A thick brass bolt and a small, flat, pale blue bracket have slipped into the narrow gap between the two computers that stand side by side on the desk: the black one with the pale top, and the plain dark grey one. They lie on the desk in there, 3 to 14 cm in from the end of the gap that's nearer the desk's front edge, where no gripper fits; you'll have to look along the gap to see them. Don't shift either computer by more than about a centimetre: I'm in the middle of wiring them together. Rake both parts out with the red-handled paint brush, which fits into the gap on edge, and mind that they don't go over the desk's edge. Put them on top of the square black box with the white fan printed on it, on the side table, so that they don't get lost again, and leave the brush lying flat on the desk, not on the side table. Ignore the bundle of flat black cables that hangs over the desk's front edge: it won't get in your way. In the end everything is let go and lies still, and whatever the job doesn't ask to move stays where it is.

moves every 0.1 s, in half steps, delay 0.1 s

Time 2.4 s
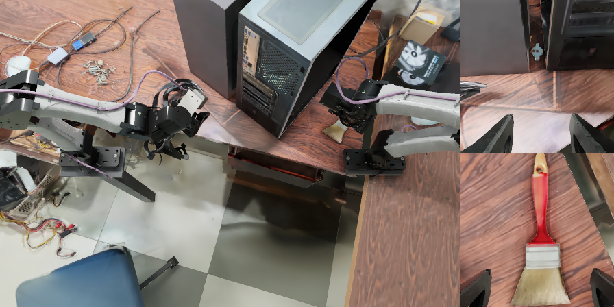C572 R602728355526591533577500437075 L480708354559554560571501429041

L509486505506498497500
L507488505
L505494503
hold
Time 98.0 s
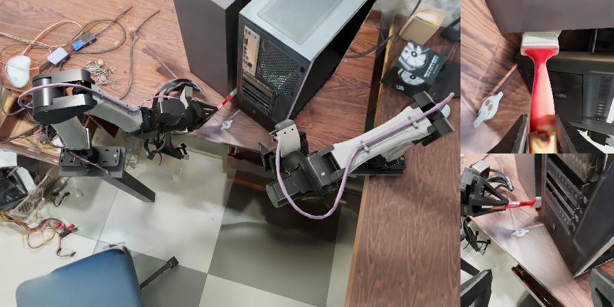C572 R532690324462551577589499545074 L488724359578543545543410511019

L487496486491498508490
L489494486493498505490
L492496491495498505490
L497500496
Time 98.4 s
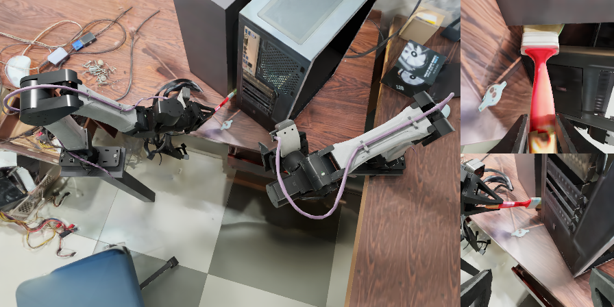C572 R532690324462551577589499545074 L487723357577547544545412515019

hold
hold
hold
L502492498498498500490
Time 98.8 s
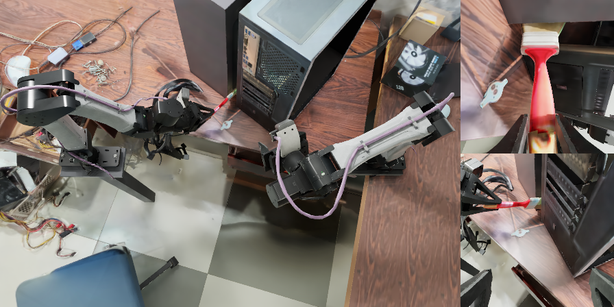C572 R532690324462551577589499545074 L486722357577547544545412515019

L501480494497496496490
L501466494499496492490
L503452493498494488490
L513438506499494484490
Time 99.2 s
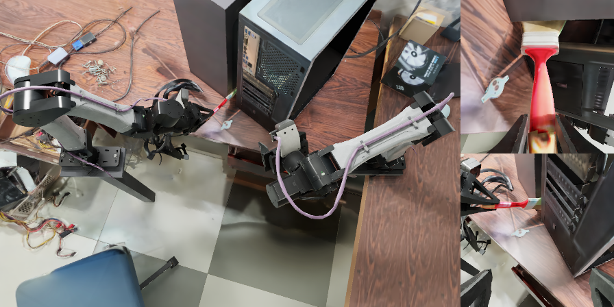C572 R532690324462551577589499545074 L485721355576549543546413518019

L525426516502492477490
L544430535504494475490
L561432549508494472490
L571438563509494472490
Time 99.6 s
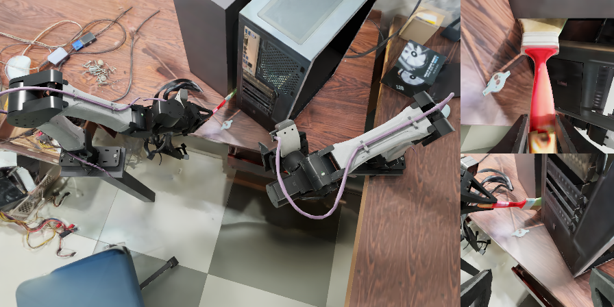C572 R532690324462551577589499545074 L486720356574552543547414522019

L576442568511494472490
L562456554513496471490
L548468543513498471490
L535480529512500476490
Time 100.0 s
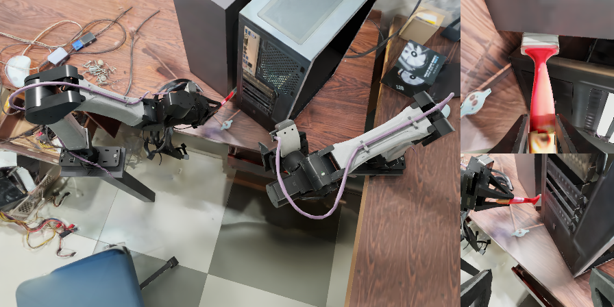C572 R532690324462551577589499545074 L493721363574548546542413523019

L528484522510500478490
L523484514511502482490
L518488513510502484490
L516492510508502487490
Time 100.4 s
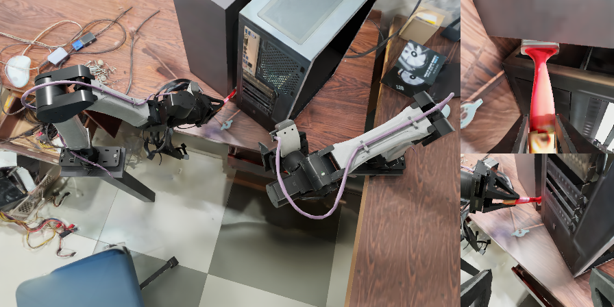C572 R532690324462551577589499545074 L495722364576545548539411522019

L514494510508502487490
L512498508506502489490
L509502507505504491490
L509508507505504493490
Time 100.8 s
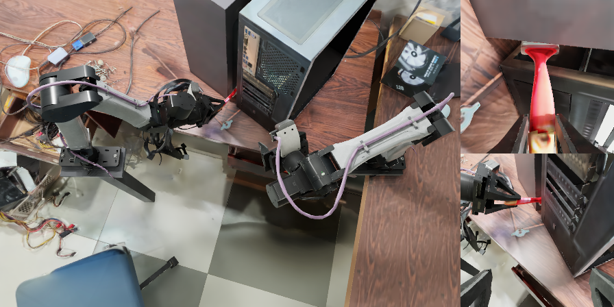C572 R532690324462551577589499545074 L495723365576542549536409521019

L507508505505504495490
L507508503504504497490
L505506503
L505506503
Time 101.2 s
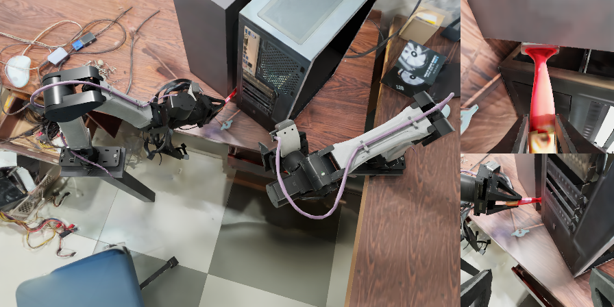C572 R532690324462551577589499545074 L496723365577541549535409521019

L505506503
L505506503
L504504501
L504504499
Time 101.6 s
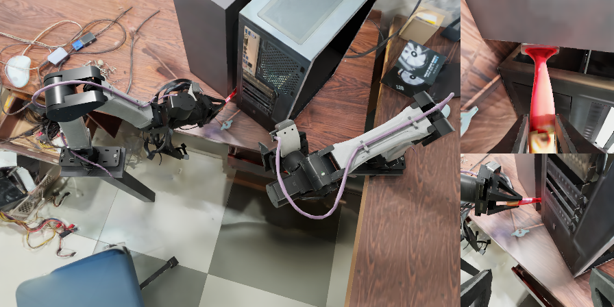C572 R532690324462551577589499545074 L496724366577540549535408520019

hold
hold
hold
hold
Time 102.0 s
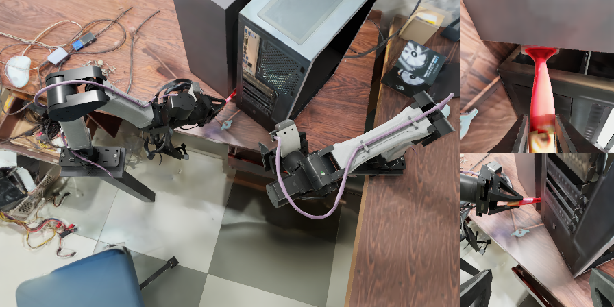C572 R532690324462551577589499545074 L496724366578540549535408519019

L503502495
L507502491
L510504488
L512504488
L509504492
L507504493
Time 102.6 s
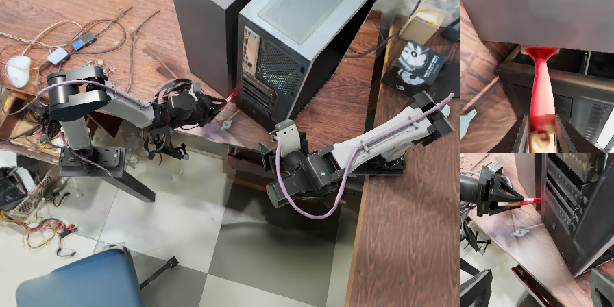C572 R532690324462551577589499545074 L497724366578539549534408519019

L505502491
L505502491
L505502491
L505502493
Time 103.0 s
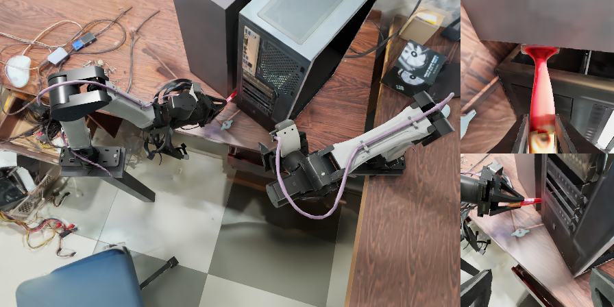C572 R532690324462551577589499545074 L497724366578539549535408519019

L503502493
L501502494
L501502496
L501502496
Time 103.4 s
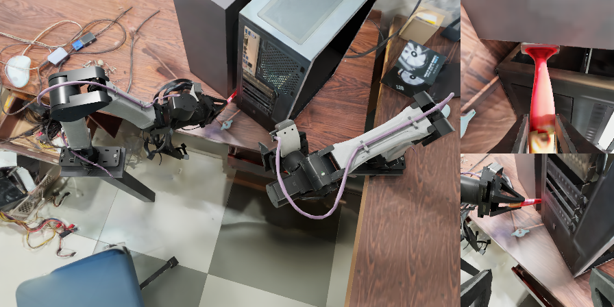C572 R532690324462551577589499545074 L497724366577540550535408519019

L501502496
L499502496
L499502496
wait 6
L503502495500500500490
L507502493500498500490
L509502490
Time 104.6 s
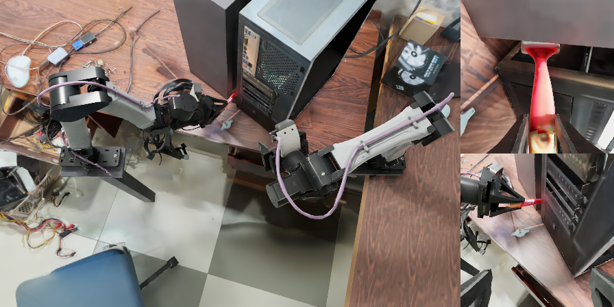C572 R532690324462551577589499545074 L498724365577540549535408519019

L509502492500494500490
L503500495500492500490
L499500496502492502490
L495500497502494502490
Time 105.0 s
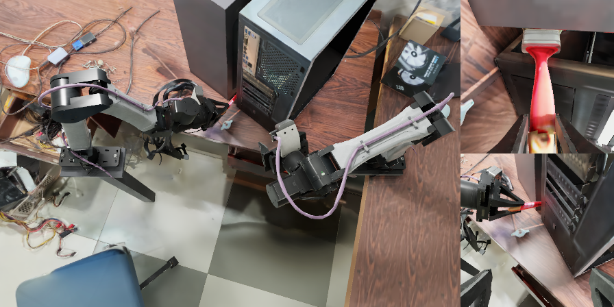C572 R532690324462551577589499545074 L499724363577540550534408520019

L493502497503494504490
L491500495503494504490
L489500494503494504490
L487500494503494504490
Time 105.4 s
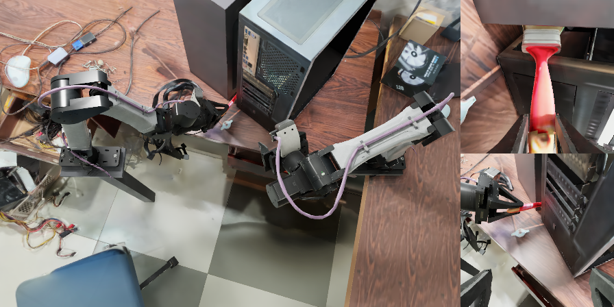C572 R532690324462551577589499545074 L498725361575540552534408521019

L485500494503496504490
L486500498
L488498502
L488498504
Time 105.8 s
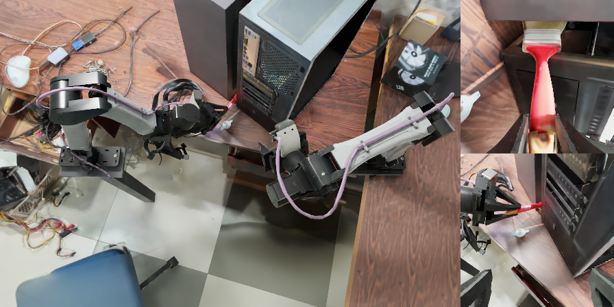C572 R532690324462551577589499545074 L498725360575540553535408520019

L488498504
L488498504
L491498506
L493498507
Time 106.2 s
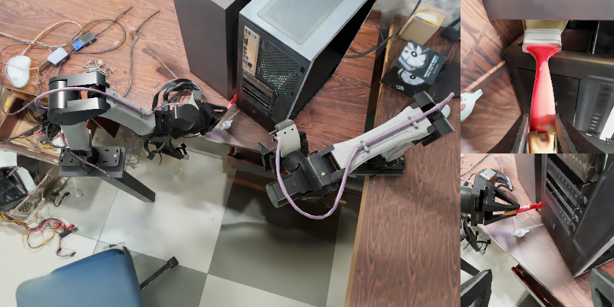C572 R532690324462551577589499545074 L497725359575541552535409521019

L495498509
L495498509
L497498509
L497500509
L497500509
L497498507
L499498504
hold
L497500507502498502490
L494500511500496502490
L498500514
L501498518499496504490
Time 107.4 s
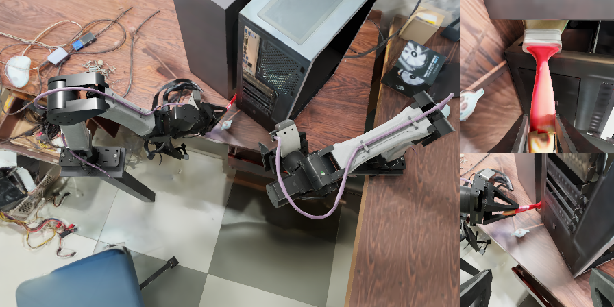C572 R532690324462551577589499545074 L497725359575541552536409520019

L505498519499496504490
L508498523499496506490
L508498525497496505490
L510498525497496505490
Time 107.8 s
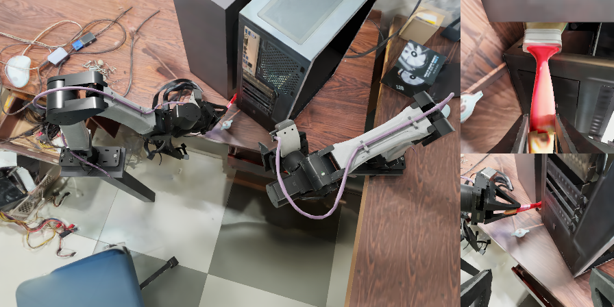C572 R532690324462551577589499545074 L498724361573543553538410521019

L508498521
L505498517
L502500514
L502500512
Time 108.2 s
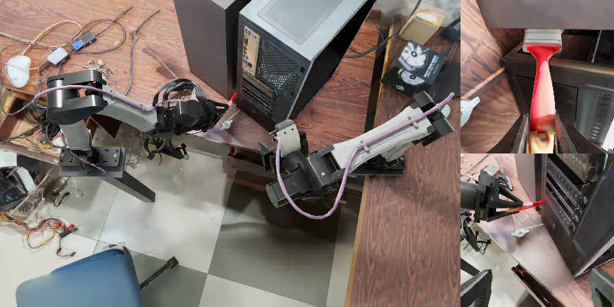C572 R532690324462551577589499545074 L498724362572544553539411522019

L502500512
L502500512
L504500510
L503500508
L501500506
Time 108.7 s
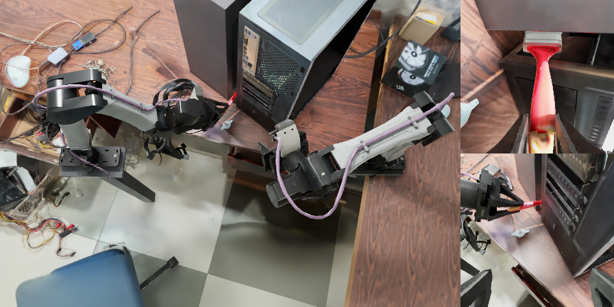C572 R532690324462551577589499545074 L498724363572545553539411522019

L501500506
hold
hold
hold
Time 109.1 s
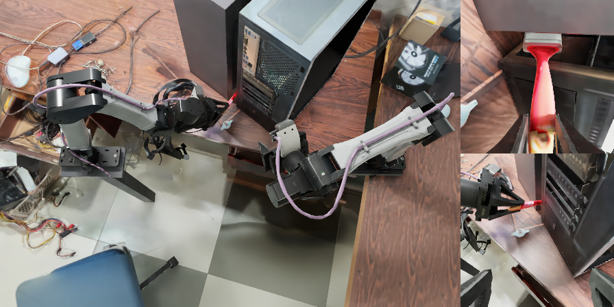C572 R532690324462551577589499545074 L499724363572545553539411523019

hold
L503502495
L507504491
L506504487
L501504484
L497504480
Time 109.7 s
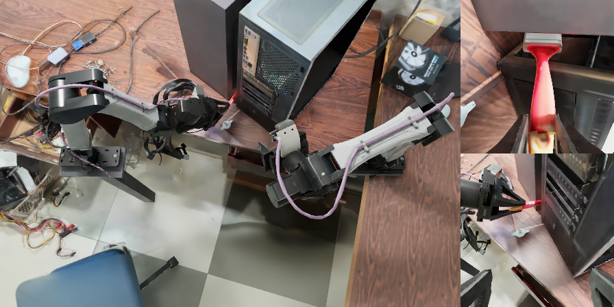C572 R532690324462551577589499545074 L499724363572544554539411522019

L494504479
L492504475
L487504474
L483504472
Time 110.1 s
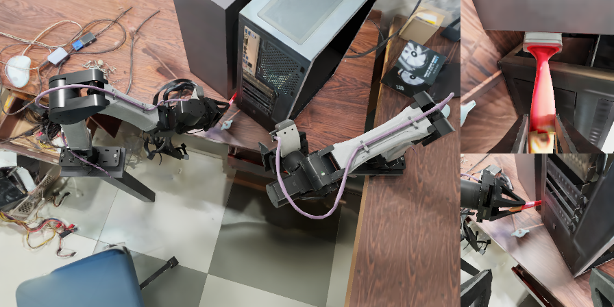C572 R532690324462551577589499545074 L499724363572544554538410523019

L481504473
L479502471
L479502471499500504490
L481502469
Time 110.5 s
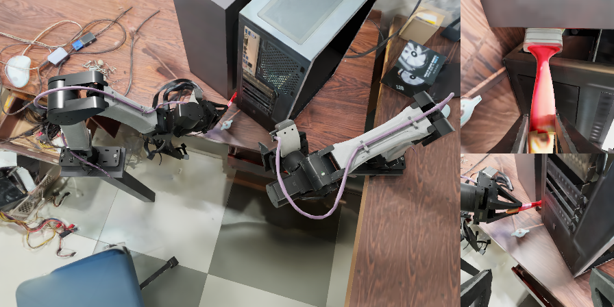C572 R532690324462551577589499545074 L497725361572544554538410522020

L481502471
L479502471
L479500471498498502490
L482500475
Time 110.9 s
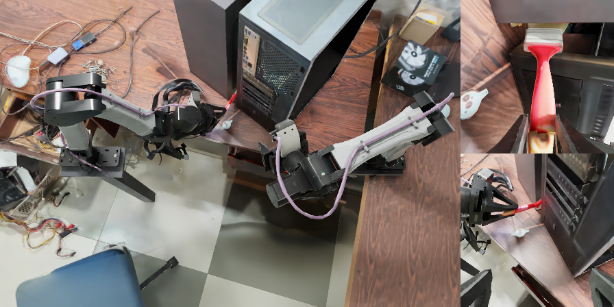C572 R532690324462551577589499545074 L496725358571544555538410522020

L486500480
L487500484
L489498484
L491498483
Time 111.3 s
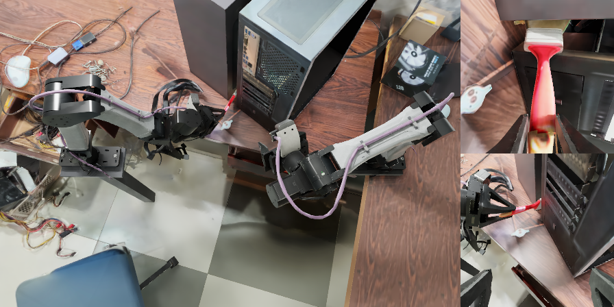C572 R532690324462551577589499545074 L496725357570544556538410523020

L491498483
L492500487
L495500493
L499500494
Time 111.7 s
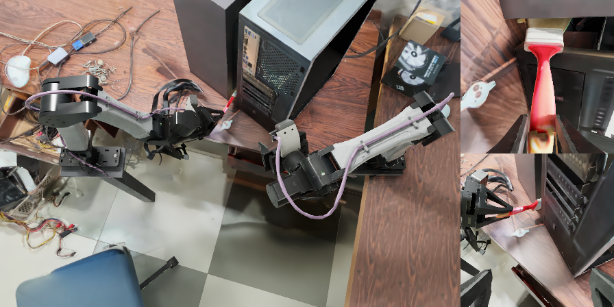C572 R532690324462551577589499545074 L494725356570545555539411523020

L501500496
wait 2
L498490498500504500490
L498480498
L494466499498508498490
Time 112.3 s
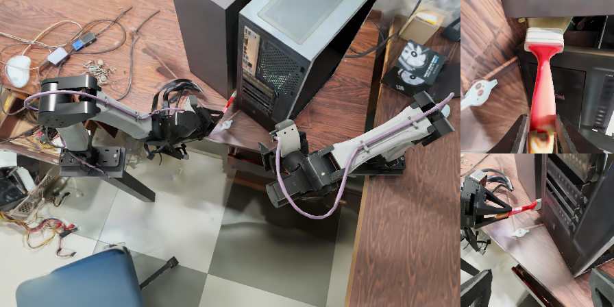C572 R532690324462551577589499545074 L493725355570546555540411523020

L496454503497510494490
L500444510496512488490
L505432515497512482490
L516438524498512478490
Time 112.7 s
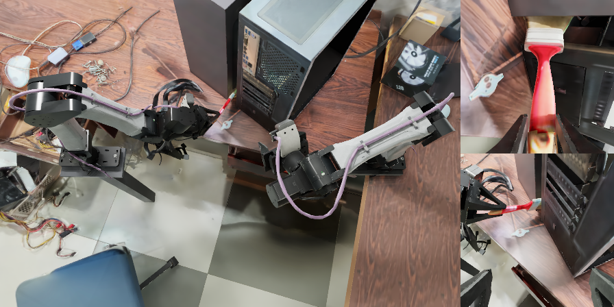C572 R532690324462551577589499545074 L490722355572551548543414527020

L525444530500512474490
L531460529504508473490
L530474521506506477490
L529476515509504478490
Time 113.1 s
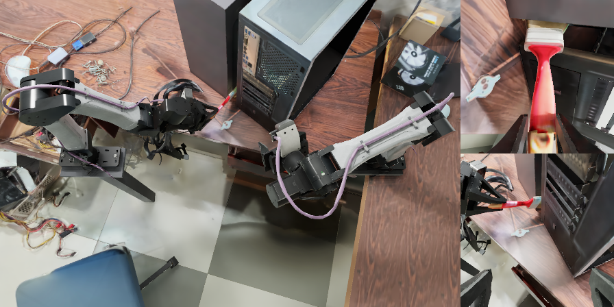C572 R532690324462551577589499545074 L490722358575550544540413529020

L526482512509502482490
L524486510508502485490
L522490509508504487490
L519494507506504489490
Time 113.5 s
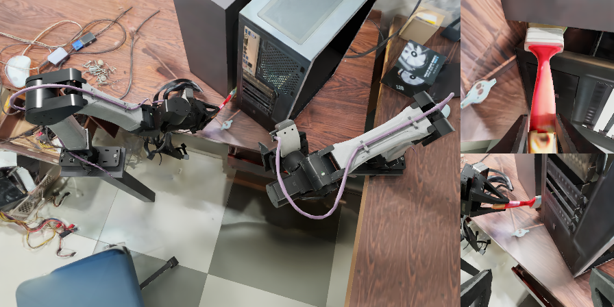C572 R532690324462551577589499545074 L491722359576547546537412528020

L517498505507504491490
L517502503505504493490
L515504504505504493490
L512504502505504495490
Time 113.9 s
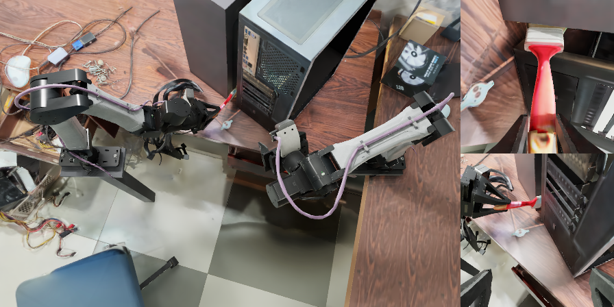C572 R532690324462551577589499545074 L492723359577545546535411528020

L511502502503504495490
L510500500504506497490
L510500500504506497490
L510500500504506497490
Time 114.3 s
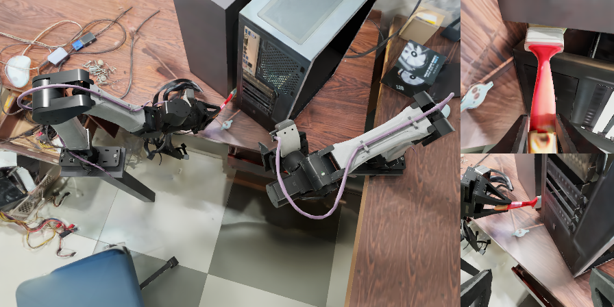C572 R532690324462551577589499545074 L492723359577544546535410527020

L510500500504506497490
L510500500
L508498499
L508496499
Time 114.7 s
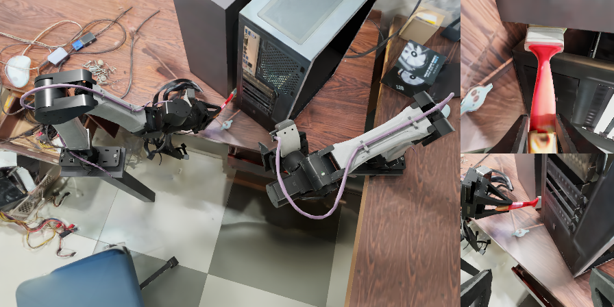C572 R532690324462551577589499545074 L492724360577543546535410525020

L506496497
L506496497
L506496497
L506496497
